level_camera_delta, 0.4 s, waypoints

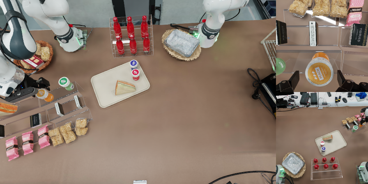R -558 720 304, 0 100 2, -91 1 -42, 80. Camera 949, -4 92 38, 100 4 0

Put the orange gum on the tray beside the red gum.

R502508494498500500496
